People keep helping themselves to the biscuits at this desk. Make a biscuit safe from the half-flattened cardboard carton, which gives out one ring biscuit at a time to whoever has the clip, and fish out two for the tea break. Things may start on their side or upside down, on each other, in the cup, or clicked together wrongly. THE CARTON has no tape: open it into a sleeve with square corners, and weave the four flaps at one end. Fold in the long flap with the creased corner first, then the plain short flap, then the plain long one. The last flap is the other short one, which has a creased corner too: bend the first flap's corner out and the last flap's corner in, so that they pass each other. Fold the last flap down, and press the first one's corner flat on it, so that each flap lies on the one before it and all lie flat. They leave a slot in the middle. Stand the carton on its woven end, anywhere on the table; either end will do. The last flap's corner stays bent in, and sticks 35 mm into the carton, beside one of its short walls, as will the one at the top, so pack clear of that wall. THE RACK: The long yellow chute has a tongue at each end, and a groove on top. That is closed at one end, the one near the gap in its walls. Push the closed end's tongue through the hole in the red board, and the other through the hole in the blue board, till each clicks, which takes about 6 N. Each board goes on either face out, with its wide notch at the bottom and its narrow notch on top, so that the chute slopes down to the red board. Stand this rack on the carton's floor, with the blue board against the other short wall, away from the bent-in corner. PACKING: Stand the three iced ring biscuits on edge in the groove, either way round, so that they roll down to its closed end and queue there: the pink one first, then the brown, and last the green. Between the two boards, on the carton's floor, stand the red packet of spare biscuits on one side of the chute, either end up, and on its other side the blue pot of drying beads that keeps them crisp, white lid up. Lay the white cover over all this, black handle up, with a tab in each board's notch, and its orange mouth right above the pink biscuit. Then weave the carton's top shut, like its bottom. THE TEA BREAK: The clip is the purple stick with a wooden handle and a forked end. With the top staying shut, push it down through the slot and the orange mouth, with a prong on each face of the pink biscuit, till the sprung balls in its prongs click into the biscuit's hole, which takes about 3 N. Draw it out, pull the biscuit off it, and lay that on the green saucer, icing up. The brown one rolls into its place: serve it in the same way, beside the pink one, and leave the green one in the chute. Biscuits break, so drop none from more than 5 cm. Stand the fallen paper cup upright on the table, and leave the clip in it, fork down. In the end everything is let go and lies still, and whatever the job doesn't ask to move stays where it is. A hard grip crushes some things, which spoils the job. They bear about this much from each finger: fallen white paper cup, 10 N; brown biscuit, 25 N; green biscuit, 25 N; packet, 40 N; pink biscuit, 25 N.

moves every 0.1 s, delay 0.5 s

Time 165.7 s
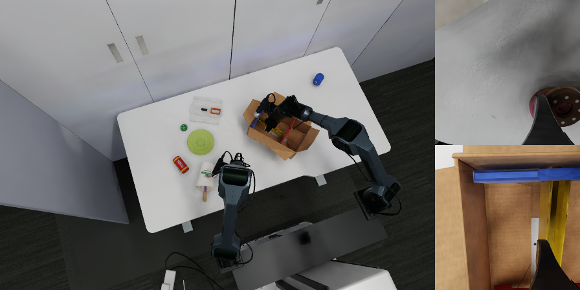C574 R558840374485598508551501586029 L519861314500600501542499591033

hold
hold
L503498504
L507495509
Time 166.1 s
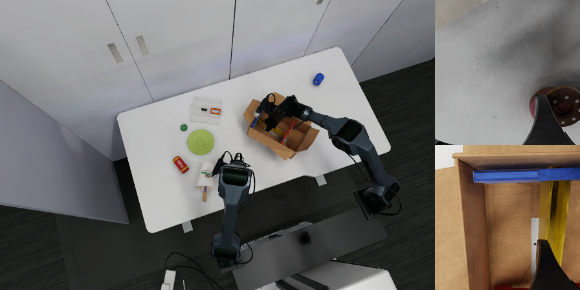C574 R558840374485598508551501586029 L519861314500600501542499591033

L514495518
L519496527
L515498522
L514499518
L514500515
L515500516
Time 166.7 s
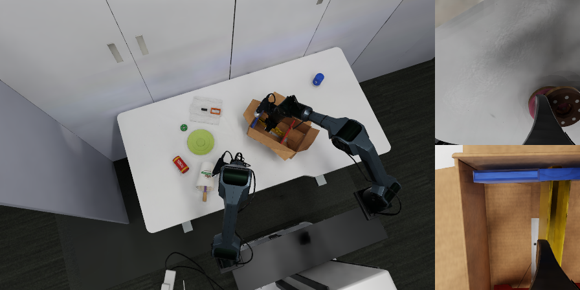C574 R558840374485598508551501586029 L520860315500600501542499591033

L511500512
L509502510
L508503509
L508504509
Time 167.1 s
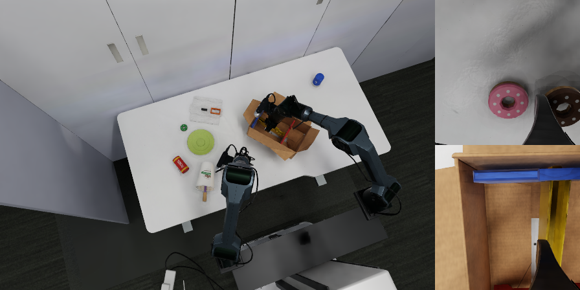C574 R558840374485598508551501586029 L525860322500600502543498590033

L508504509
L506502506
L505504505
L504506504
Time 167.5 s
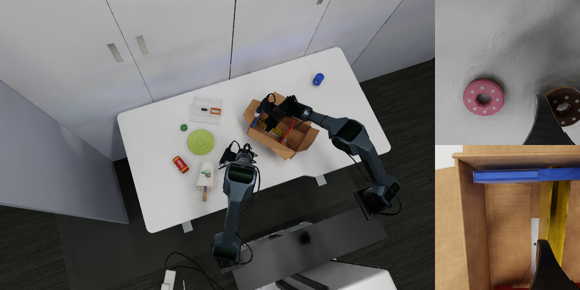C574 R558840374485598508551501586029 L527860326500600502543499590033

L503506504
L503503504
L503501504
L503501504500500499517
